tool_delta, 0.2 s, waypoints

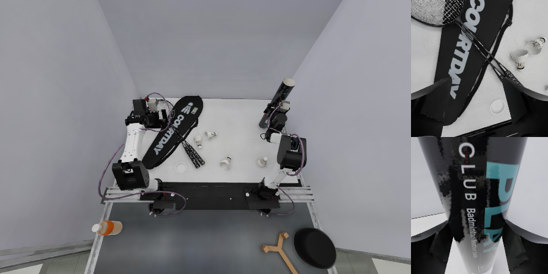R 457 751 680, 25 -14 96, 97 0 -25, 68. L -250 756 531, 25 72 64, 97 -23 -12, 86. Camera 965, 1 86 51, 100 -2 0

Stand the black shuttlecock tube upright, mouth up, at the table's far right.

R488499493500500500459 L500500500500500500500
